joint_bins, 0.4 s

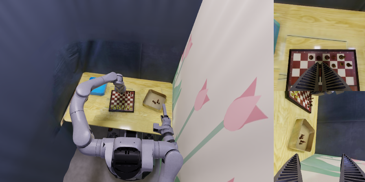R joints -152 16 14 -164 -81 21 25, 369 -254 213, 94 2 -34, 34 2 94, 119. L joints -12 26 117 -72 -156 35 49, 627 107 60, 26 -1 -97, 0 -100 1, 6. Camera -187 -29 1333, 55 -1 -83, 2 -100 3

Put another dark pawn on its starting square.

128 128 128 128 128 128 128 252 126 123 139 130 126 123 119 2
